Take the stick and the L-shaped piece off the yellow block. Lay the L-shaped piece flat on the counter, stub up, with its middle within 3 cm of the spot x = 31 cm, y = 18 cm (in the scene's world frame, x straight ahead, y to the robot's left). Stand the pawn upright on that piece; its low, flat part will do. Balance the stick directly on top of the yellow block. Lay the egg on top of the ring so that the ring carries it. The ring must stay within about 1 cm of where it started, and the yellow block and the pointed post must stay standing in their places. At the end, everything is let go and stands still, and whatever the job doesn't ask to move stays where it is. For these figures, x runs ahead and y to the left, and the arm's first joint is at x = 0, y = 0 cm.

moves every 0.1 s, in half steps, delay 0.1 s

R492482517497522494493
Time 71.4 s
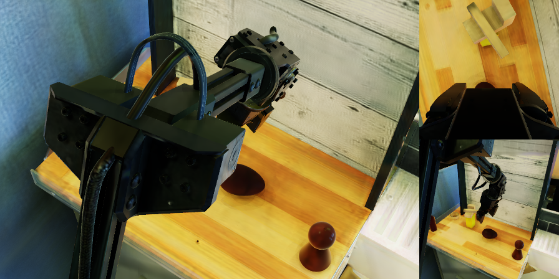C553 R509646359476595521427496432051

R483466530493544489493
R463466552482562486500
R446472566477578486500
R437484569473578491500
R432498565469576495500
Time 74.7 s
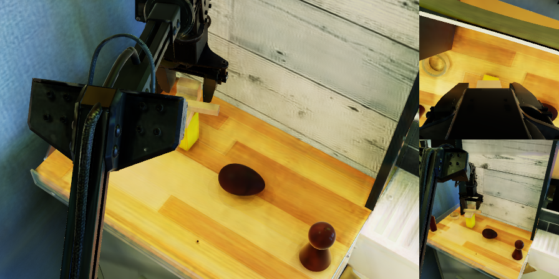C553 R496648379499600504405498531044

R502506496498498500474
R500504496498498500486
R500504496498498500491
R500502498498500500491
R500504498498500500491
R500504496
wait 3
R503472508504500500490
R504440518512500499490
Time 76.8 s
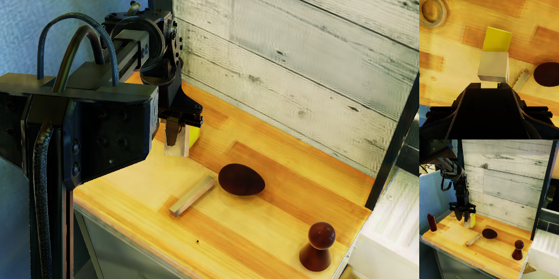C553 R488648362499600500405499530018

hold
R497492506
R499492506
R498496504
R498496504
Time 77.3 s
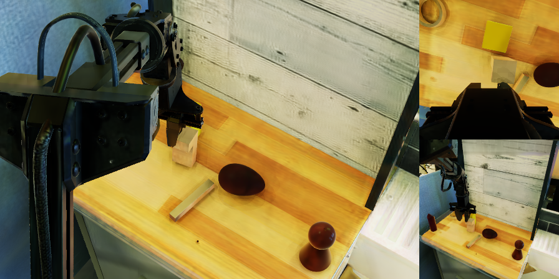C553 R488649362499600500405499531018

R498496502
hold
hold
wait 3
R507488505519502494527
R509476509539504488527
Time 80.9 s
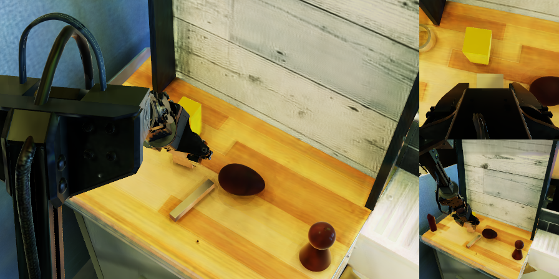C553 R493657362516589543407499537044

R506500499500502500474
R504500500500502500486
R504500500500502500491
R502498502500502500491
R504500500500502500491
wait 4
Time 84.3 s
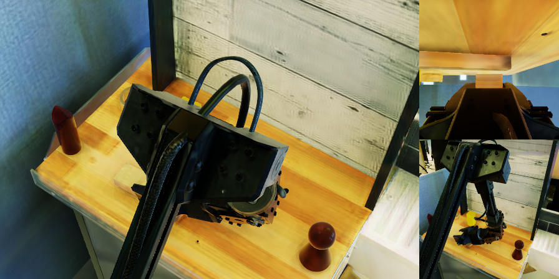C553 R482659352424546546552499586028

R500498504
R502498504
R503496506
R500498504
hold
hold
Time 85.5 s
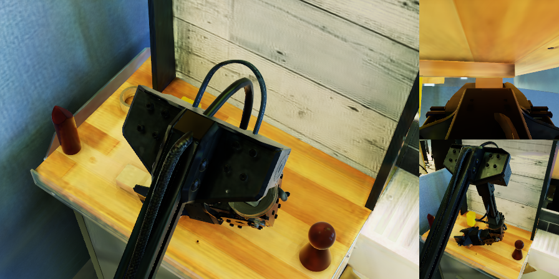C553 R483660353424545547552499585028

R504508502
R502506502502502498515
R502502502502502498515
R502500502500500500510
hold
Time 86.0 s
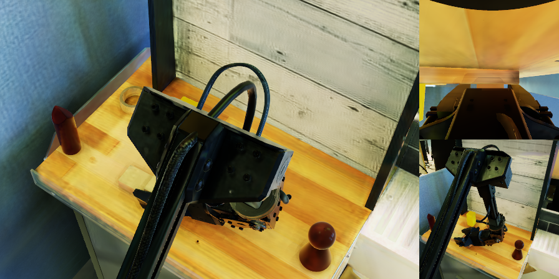C553 R483661353425544548553497585041

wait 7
R500466500502500500500
R498430500504500500500
R500412500499498488500
R498408496492492477500
R522436502481484454509
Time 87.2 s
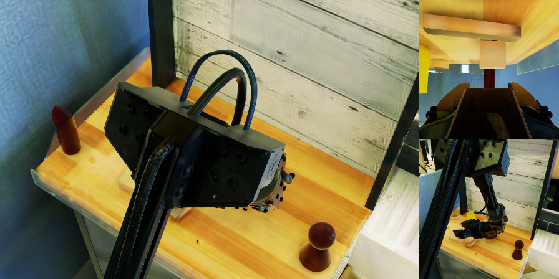C553 R484650354426548547553498585041

R545464508471480435509
R568486517470476421505
R582500520469472413500
R580516514472474418500
R571526511476476426500
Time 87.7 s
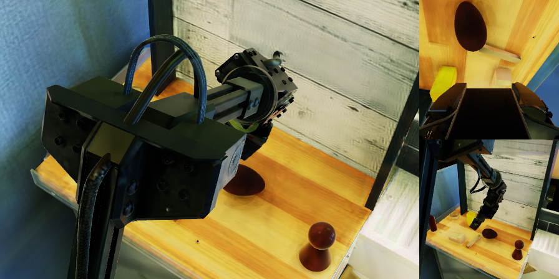C553 R502647353468593515535498593050

R549528505483482447500
R526528501488484465500
R510528499494492482500
R496528500
R494518501
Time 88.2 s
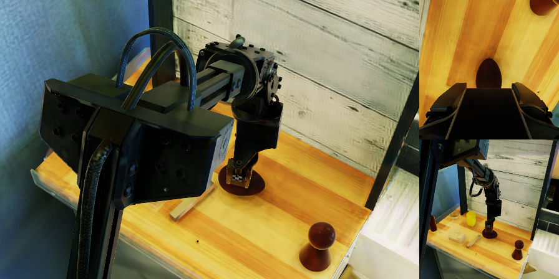C553 R513653354502600502524497597050

R494508499
R496502500
R494504501
R494502501
R494502501
R496502498
hold
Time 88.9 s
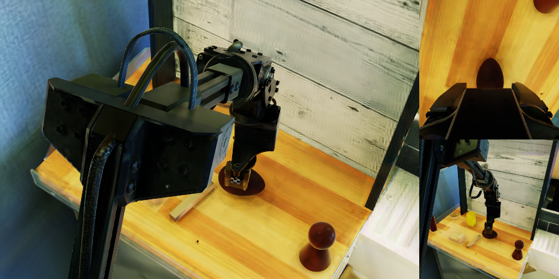C553 R512654354502600502524497597050

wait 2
R498514498
R496528496
R493532493496500502500
R493530491494500505500
R498522496
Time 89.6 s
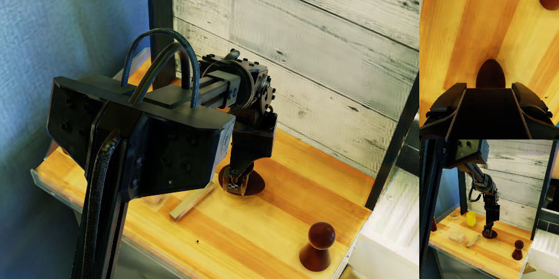C553 R512658354503600503524497597050

R498520498
R498518498
R498516500
R498516498
R498510500
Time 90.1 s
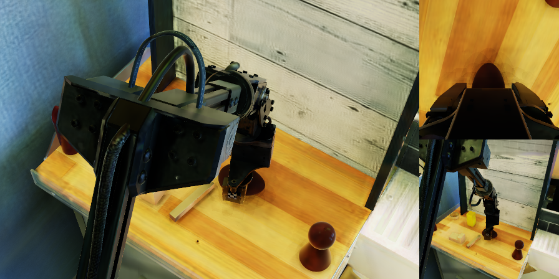C553 R512662354502600501524498597050

R498506500
R496504500500500502479
R498500502502500502479
R498500500500500502488
R500500500500500502491
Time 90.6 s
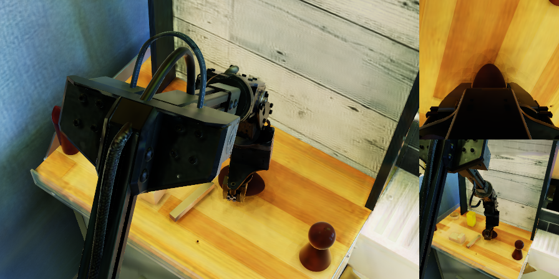C553 R511663354502600501523498597039

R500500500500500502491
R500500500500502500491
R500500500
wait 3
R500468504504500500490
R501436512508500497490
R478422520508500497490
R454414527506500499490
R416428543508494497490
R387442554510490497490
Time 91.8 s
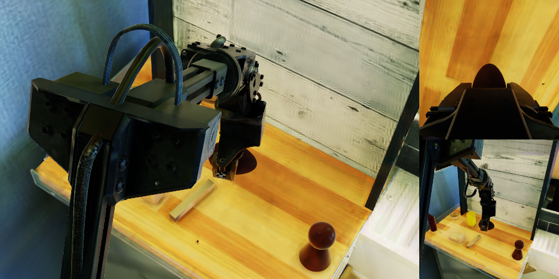C553 R506652356503600503525496597038

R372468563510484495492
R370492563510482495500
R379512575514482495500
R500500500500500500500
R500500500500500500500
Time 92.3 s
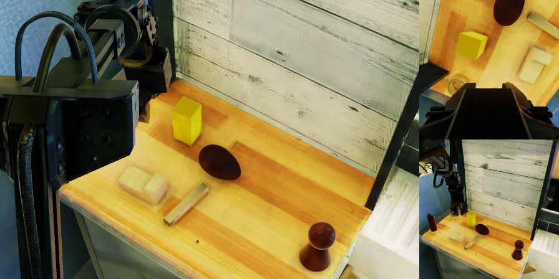C553 R481646370503599513518487597029

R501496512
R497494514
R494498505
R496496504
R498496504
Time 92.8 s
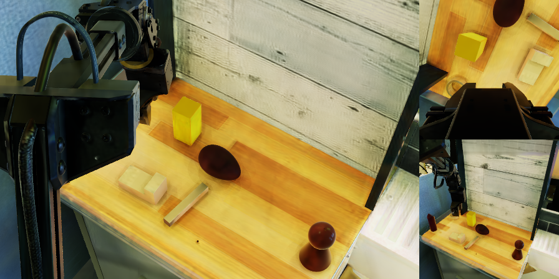C553 R482646370504599513519486597029

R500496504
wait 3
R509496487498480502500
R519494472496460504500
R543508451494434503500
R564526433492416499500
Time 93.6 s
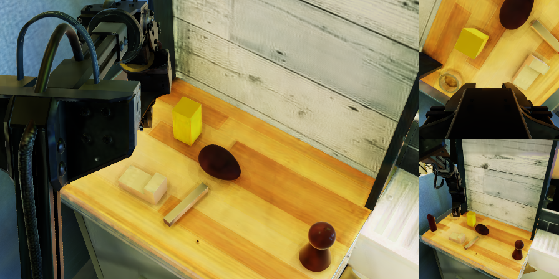C553 R483647368501599512494488599029

R573532430492416497500
R571536430491420495500
R553538444491438495500
R538538456491454495500
R521534474496476498500
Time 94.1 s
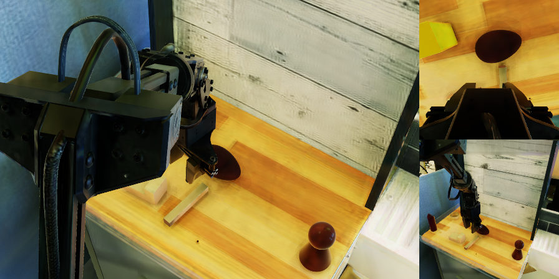C553 R495655354499600505429496570029

R511532485496496500500
R507522489
R505512489
R503504494
R505502493
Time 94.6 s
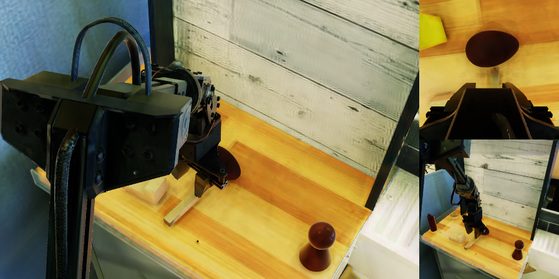C553 R497659352499600503425497566029

R505502493
R503502494
R502502496
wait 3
R504508500
R506516499
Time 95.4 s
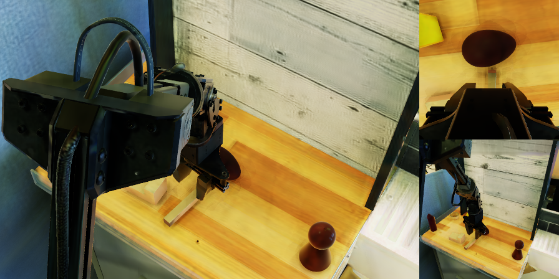C553 R498660351499600503425497566029

R504520496
R502518496498500498500
R500516498
R500516498
R500516498
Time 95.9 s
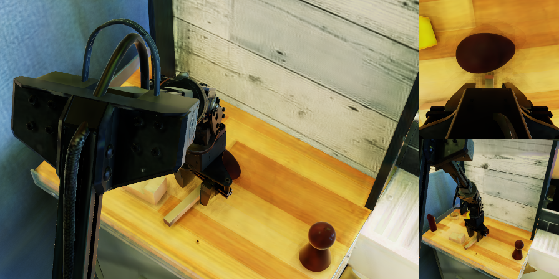C553 R499663351500600503424498565029

R498510502
R499506506502500500500
R499502506502500500476
R498500504500502500476
R498502502500500500489
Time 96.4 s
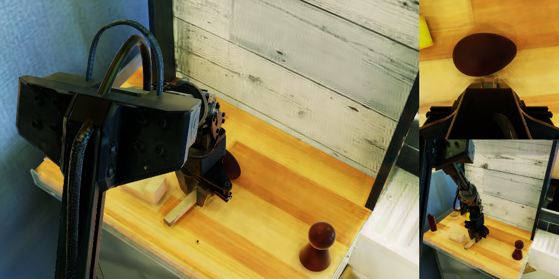C553 R499665351500600503424498565013

hold
hold
R498500504
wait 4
R501472506504500500491
R503442510508500497491
R499418512506504497491
R496396517504506498491
R495416531502516498491
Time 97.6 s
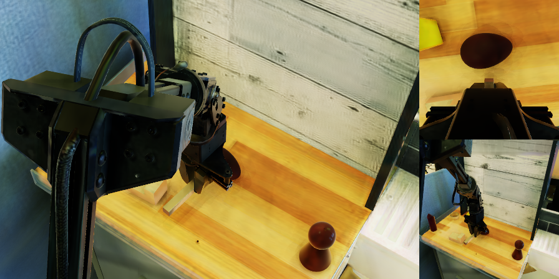C553 R499657351500600503426498567010

R493440547502526500491
R495466567500538500491
R501480586498548500491
R504494582496542500491
R507502570494536501491
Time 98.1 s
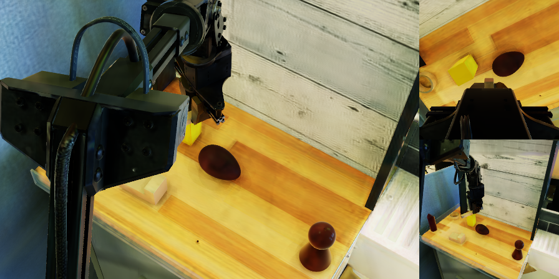C553 R499643368500600505452496588010

R509508547496524500491
R507516529498516498491
R505520512498510498491
R505524506500502500491
R504514502
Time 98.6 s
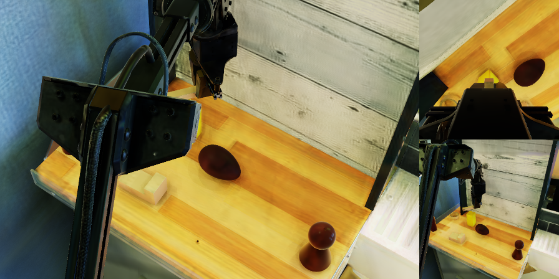C553 R501645377500600502468498595010

hold
R500496502
R500496502
R498496502
R500494502
R500496502
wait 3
R496504500
R494512499
R494516497
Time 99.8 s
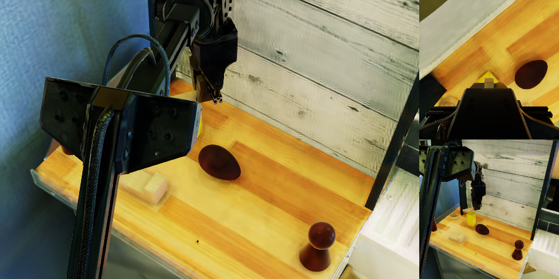C553 R501647377501600503468498595010

R494516497
R493514495
R493514495
R491516495
R494512497496500502521
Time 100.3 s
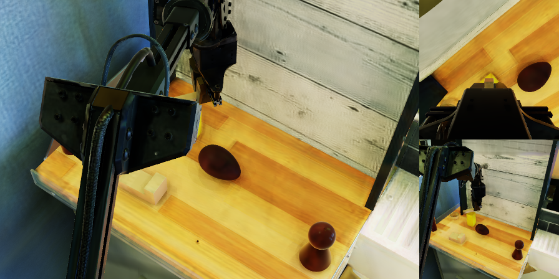C553 R501648378501600504468496595010

R494510497496500502521
R495508494496500502515
R496506496
R496506496
R498506496
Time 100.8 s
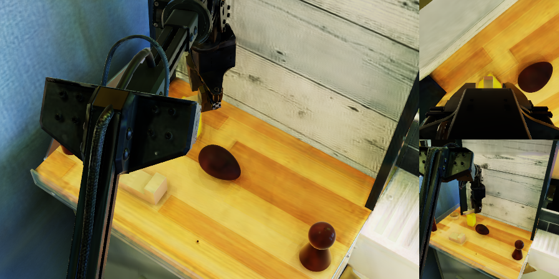C553 R500650377501600504468497595029

R498504496
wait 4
R501464508506500497500
R504428516510500497500
R506434497504514500500
R511440485504528500500
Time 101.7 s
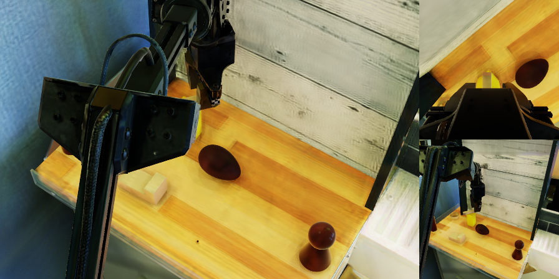C553 R500646377501600503470497595029

R515476454500558500500
R521508434498584500500
R525524433500592500521
R530532437502592500521
R522536456502570500511
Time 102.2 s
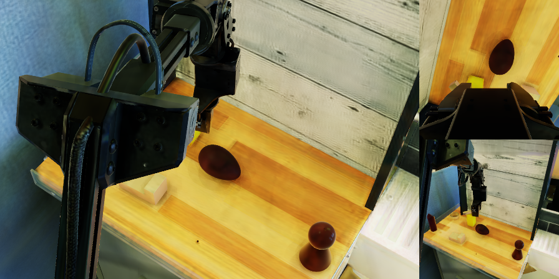C553 R502646366502600501531499595044

R515538472500548500500
R509532487500524500500
R505532491498508500500
R504520496
R503512494
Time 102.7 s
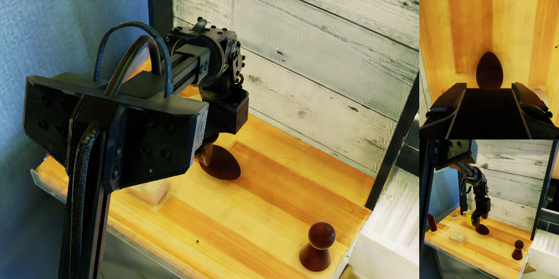C553 R504653362503600502557497582050

R504504498
R504502498
R504502498
R504502498
R504500498
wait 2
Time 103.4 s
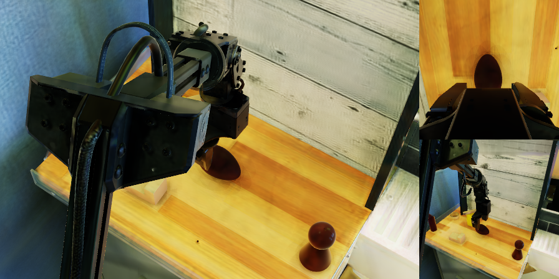C553 R504654361502600501557498582050

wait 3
R500514500
R502526500
R502530496
R502526496498498502500
R502520498
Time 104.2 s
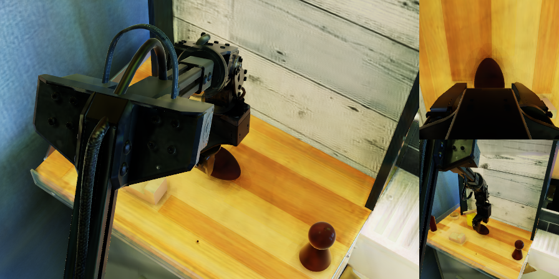C553 R505658361503600502558497581050

R500518500
R498518498
R498518500
R498514500
R498508502
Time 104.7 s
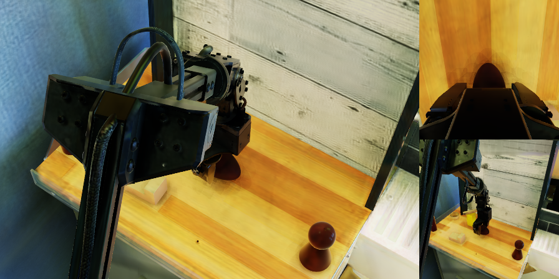C553 R505662361502600501559498581050

R500504502
R500500504500498500479
R498500504502498500479
R498498502502498500489
R498500504502498500491
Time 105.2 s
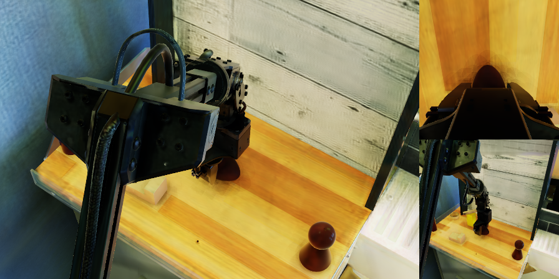C553 R505663361502600501559498581039

R498498502500498500491
R498498502500498500491
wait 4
R501464508504500500490
R503430512508500499490
R485408510506498497490
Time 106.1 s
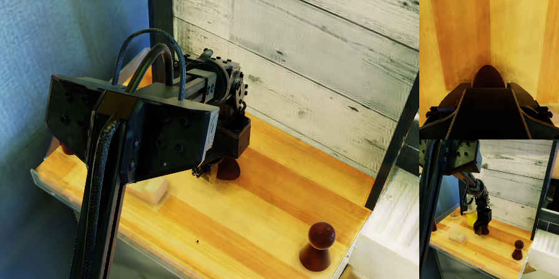C553 R505662361502600501558498581039

R465392510506494495490
R434410519507486493490
R401430530509478491490
R380468546511468491490
R367498560513462491490
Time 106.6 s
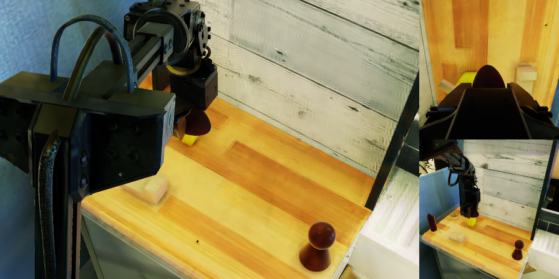C553 R493643365504600506551493586039

R381520574515458490490
R396540583517454492490
R440552578514460495490
R479554572512466495490
R509550553510480497490
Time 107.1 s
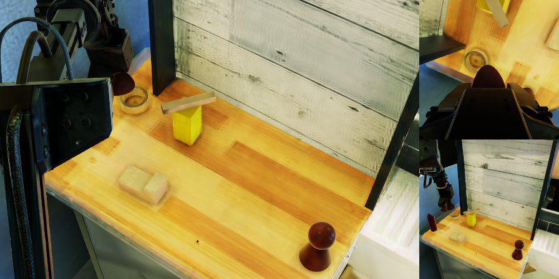C553 R470647383504597522519478596039

R529546533506492499490
R530538515
R519530506
R508514503
R502502504
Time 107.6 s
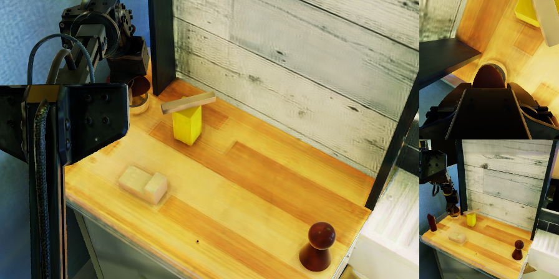C553 R474657389505597525511474596039

R500496504
R500496504
R500496504
R500496504
R502498504
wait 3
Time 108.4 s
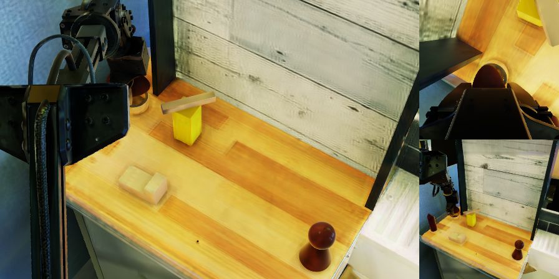C553 R474656389505596526512473596039

hold
R504506500
R506512499
R506514501
R506514501
R504510500
R502510498
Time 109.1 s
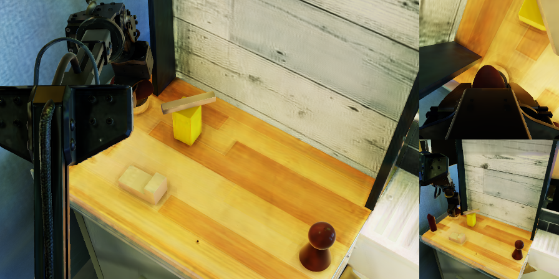C553 R475659390505596526512473596039

R500506500498500502514
R500504498498498502512
R500502498498500500509
hold
hold
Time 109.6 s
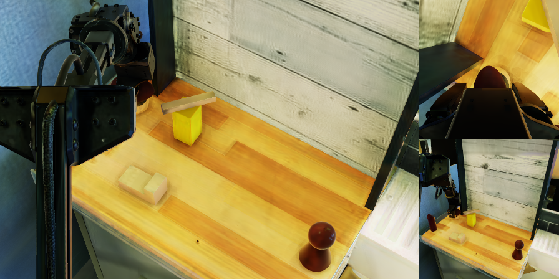C553 R475659390504596527511473596050

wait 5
R498470496504498500500
R497438494508500499500
R497414474504502500500
R498394456500502500500
R513412432494502501500
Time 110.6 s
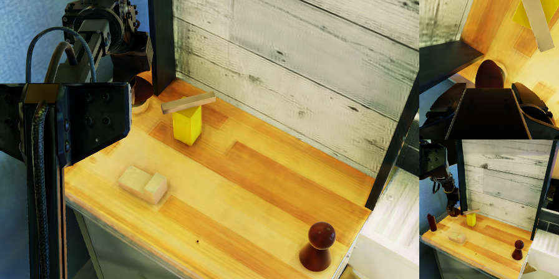C553 R475650387504596528512472595050

R530432417492502501500
R557458406490504501500
R581470405492508503500
R597482410492512503500
R606488415494512503500
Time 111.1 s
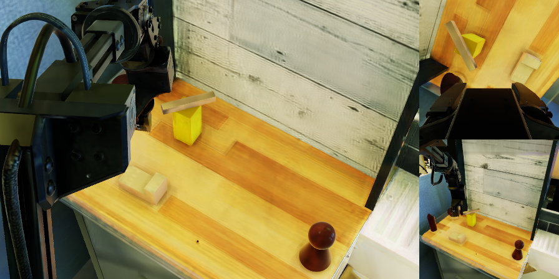C553 R485641365503599516512483598050

R610494418494512503500
R612496418492512503500
R614500418490514503500
R614500416490514503500
R609504421490514503500
